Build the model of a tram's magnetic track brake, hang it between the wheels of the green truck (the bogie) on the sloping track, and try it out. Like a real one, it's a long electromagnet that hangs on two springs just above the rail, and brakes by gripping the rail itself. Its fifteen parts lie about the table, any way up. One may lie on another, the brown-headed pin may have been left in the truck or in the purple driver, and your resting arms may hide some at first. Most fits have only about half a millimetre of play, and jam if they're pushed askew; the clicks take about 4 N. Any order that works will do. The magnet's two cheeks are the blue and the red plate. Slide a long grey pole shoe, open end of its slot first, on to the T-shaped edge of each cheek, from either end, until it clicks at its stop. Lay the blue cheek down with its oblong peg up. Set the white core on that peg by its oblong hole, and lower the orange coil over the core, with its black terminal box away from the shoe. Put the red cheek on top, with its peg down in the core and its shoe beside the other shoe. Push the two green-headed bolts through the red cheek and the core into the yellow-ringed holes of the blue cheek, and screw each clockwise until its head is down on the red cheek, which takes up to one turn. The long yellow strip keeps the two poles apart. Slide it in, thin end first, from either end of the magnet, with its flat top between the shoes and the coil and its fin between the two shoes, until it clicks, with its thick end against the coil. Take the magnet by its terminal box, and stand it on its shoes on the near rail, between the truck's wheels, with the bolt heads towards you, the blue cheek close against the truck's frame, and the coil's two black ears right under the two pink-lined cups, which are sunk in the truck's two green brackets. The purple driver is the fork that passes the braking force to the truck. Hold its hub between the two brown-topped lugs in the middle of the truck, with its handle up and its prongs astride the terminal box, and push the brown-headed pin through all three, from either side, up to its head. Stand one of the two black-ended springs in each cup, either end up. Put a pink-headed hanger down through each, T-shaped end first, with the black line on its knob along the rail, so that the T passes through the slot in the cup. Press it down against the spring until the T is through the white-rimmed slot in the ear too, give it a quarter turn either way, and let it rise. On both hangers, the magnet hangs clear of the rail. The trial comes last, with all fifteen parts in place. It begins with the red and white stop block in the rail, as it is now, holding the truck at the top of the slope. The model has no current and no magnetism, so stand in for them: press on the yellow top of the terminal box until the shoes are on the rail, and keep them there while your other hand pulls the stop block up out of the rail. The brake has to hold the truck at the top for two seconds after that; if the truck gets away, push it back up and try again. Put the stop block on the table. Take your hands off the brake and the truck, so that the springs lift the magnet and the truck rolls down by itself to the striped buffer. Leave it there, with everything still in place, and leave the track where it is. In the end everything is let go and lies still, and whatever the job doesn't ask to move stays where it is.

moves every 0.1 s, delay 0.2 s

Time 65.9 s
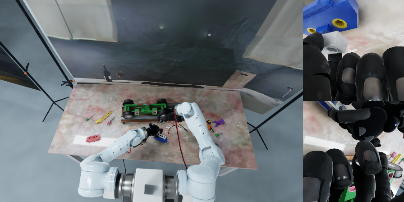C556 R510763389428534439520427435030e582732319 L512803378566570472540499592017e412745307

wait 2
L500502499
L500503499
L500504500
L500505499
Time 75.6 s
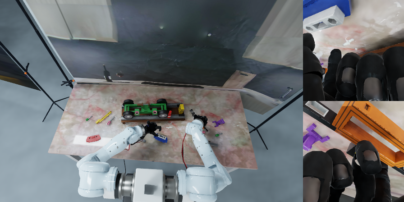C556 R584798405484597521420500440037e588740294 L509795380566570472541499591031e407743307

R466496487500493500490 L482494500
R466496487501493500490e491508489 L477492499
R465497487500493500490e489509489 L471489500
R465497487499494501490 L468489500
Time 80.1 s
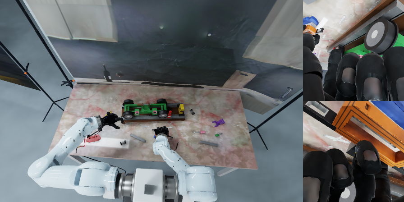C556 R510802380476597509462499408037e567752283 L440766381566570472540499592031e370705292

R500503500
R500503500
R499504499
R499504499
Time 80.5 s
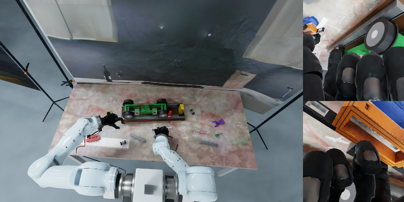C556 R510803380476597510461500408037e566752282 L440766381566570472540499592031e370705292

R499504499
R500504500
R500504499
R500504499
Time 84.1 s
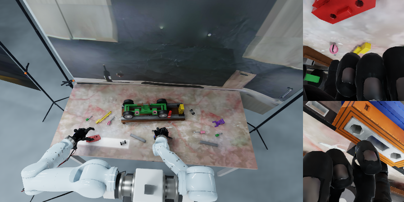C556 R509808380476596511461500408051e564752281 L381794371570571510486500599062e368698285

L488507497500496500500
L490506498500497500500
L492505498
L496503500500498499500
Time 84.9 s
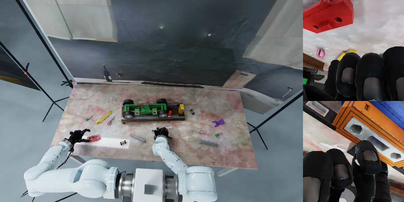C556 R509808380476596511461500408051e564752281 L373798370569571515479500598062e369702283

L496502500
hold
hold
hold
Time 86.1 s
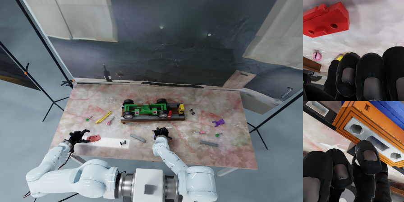C556 R509808380476596511461500408051e564752281 L372801370569571516477500597062e370706283

L508519502
L506516502
L504513502
L502508501
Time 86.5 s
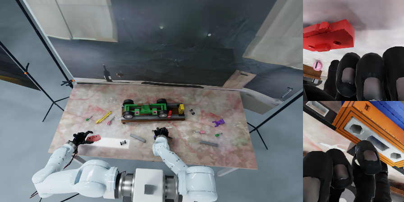C556 R509808380476596511461500408051e564752281 L376808370569571516477500597062e373713283

L502505500
L501502500
hold
L500501499499500500460
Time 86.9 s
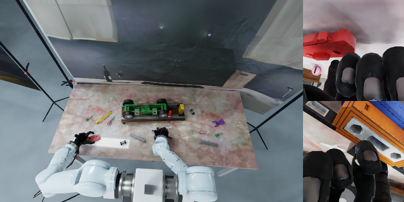C556 R509808380476596511461500408051e564752281 L377811371569571517477500597062e375716283

L500501499499500500460
L500500500500501500460
L500500499500501500460
L500500500500500500460
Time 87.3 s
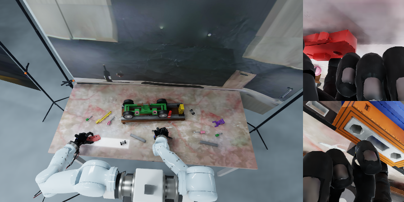C556 R509808380476596511461500408051e564752281 L377812371569571516477500597045e375716284

L500497500
L501493499
L500483500
L500476499
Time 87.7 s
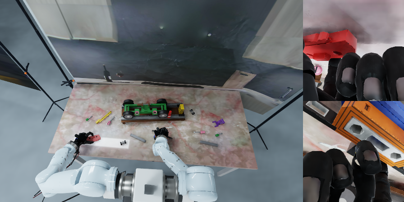C556 R509808380476596511461500408051e564752281 L377811371569570516477500597045e374715283

L500479499
L501486498
L501493499
L500497500
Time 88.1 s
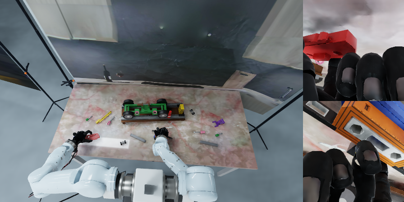C556 R509808380476596511461500408051e564752281 L377803371569570516477500597045e371708282

hold
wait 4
R501491499 L510496502499499496490
R503481499 L519492503499498491490
R503467501499500503512 L533488504499498486490
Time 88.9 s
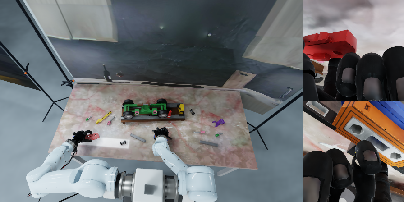C556 R510807380476597510461500408051e565752281 L378801371570570516476501597045e370705282

R503458502498500505512 L543485505498497482490
R501449508497500512506 L551481507497498478490
R500446512495500519500 L554479507497498477490
R503444517494501523500 L555479508498497477490
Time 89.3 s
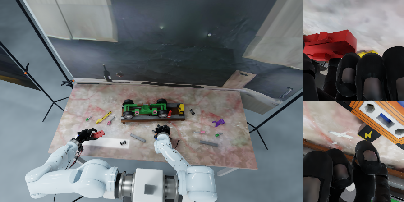C556 R510794379470595507461494408061e568751282 L391796373583553519472510596045e370705282

R503445519492501524500 L556480507498497477490
R504446520492502524500 L556479507498496476490
R503445520493502525500 L556478508498496476490
R503446519493501525500 L556479508498497477490
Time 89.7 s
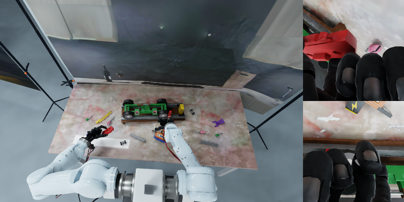C556 R510776383443582497467473410062e570750286 L410788376594528521472522594045e371707281

R503448519492501525500 L555478508498497477490
R503456516493502521500 L556478508498496476490
R504463514494502517500 L557478508498496476490
R502474510495501512500 L557478507498497476490
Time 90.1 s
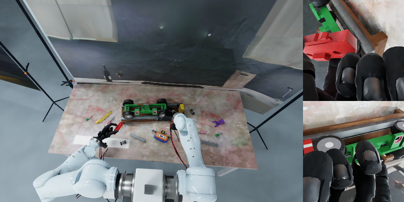C556 R509752390415551488482451415062e566750295 L435778379596492528477536590045e376717278

R502482508497501509500 L556477508498497476490
R500491503499500505500 L556477508498496476490
R500497502e507498502 L556477508498496476490
Re509497502 L556477508498496476490
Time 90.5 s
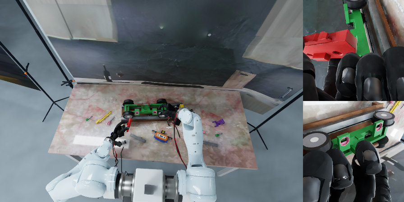C556 R510742394407536487490444418062e563749300 L457770382586462535485547587045e386730276

L556476508498496476490
L556476508498496475490
L556477509497496475490
L548481508498497479490
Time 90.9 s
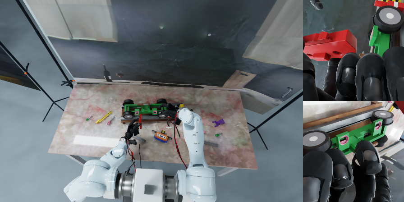C556 R510742394407535487490444418062e565749301 L479760385566438542497554584045e402744276

L540484506499497483490
L528490505499498488490
L522492503499499491490
Re506498500 L511495501500499496490
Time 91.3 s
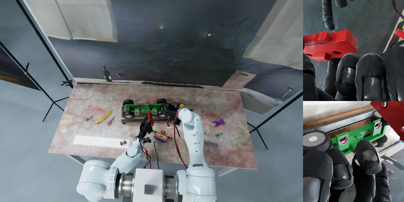C556 R510742394407535487490444418062e565749301 L497753387544424548508556582045e420752278

Re506498500 L504498500
hold
hold
hold
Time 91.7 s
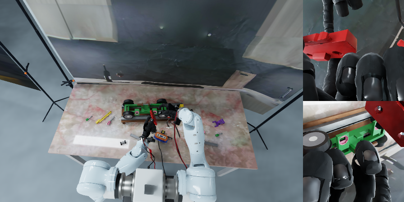C556 R510742394407535487490444418062e567748301 L501752387540422549511556582045e425753278

hold
R496501499
R492503498
R486505497
R484506496
R489504497
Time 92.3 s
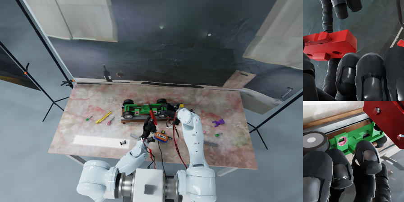C556 R508742394407535487490444418062e566749301 L501752388540422548511556582045e425753278

R491504498
R490504498
R489504497499499500500
R492503498
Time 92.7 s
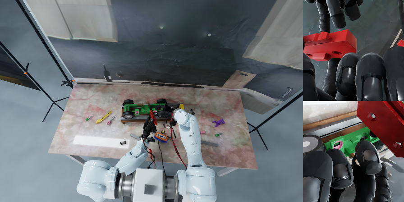C556 R503744393407535487490444418062e564749300 L501752388539422548511556582045e425753278

R494503499
R493503499
R493503498
R496502499
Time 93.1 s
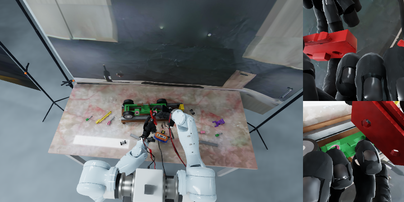C556 R500745393407535486491444418062e562750300 L501752388539422548511556582045e425753278

R497501499
R497501499
R498501499
hold
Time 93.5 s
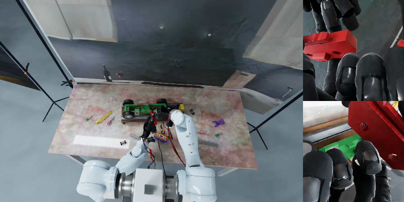C556 R498746392407535486491443418062e562750300 L501752388539422548511556582045e425753278

R500500500501500500460
R500500500501500500460
R500501500500500500460
R500501500500500500460
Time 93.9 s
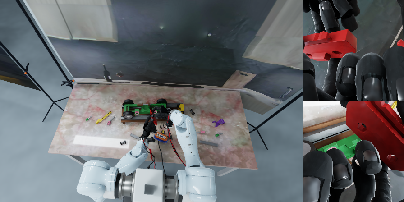C556 R498746392407535486491444418046e561750299 L501752388540422548511556582045e425753278

R500501500500500500460
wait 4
L500499500500500500522
L501499500500500500522
L501499500500500500517
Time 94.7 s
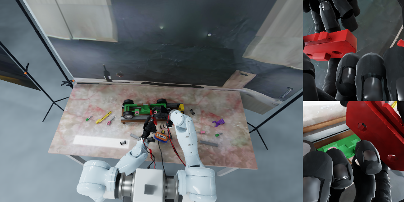C556 R498746392407535486491444418046e561750299 L501752388540422548511556582045e425753278

hold
hold
hold
hold
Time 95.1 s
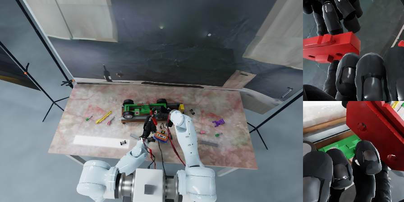C556 R498746392407535486491444418046e561750299 L501751388539422548511556582062e425753278

L498506497
L495510494
L493516491
L492517491
L492516492
L493513493
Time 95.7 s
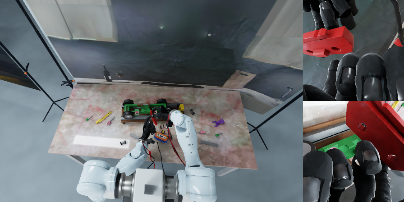C556 R498746392407535486491444418046e561750299 L499755385539421548511556582062e425753277

L494511494
L496508497
L496507498
L496507497
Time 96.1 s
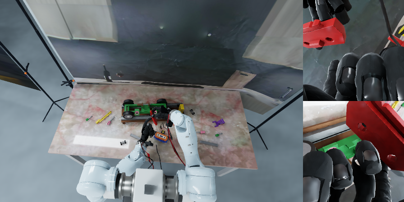C556 R498746392407535486491444418046e561750299 L497759383539422548511556582062e424752275

L496508496
L495508496
L496507497
L497504498
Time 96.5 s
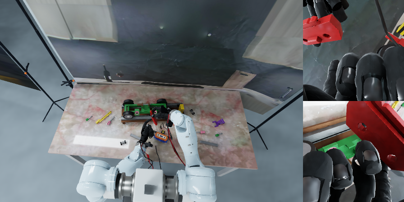C556 R498746392407535486491444418046e561750299 L496761382539422548511556582062e423752275

L498502499
L498501499
L498501500
L498501500
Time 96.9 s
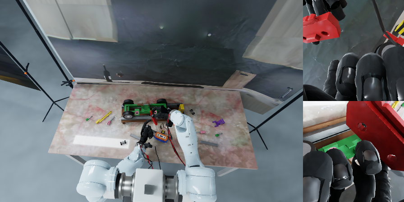C556 R498746392407535486491444418046e561750299 L496762381539422548511556582062e423752274

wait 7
R502507498501499495490 L491501500
R504515495502499491490 L481501499
R506525492503499484490 L468501499
R507533490504499480490 L460501499
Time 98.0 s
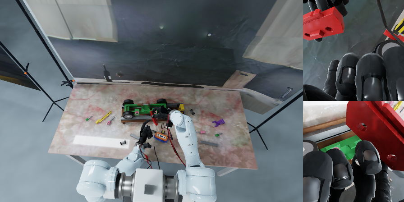C556 R498747392408537486490445417046e562750299 L494763381539422549511556582062e422752274

R506537487505497477490 L453502499
R507540486505497475490 L450501499
R507541486505497475490 L449501499
R506541485505497475490 L449501498
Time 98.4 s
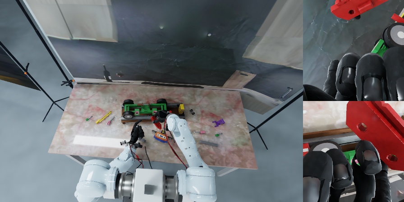C556 R503762388426566488474456414046e569749298 L476764381539422549511557582062e411748272

R506542485505497475490 L450502498
R506542485504497475490 L450503499
R507543485504498475490 L456503499
R506543485505497475490 L463503499
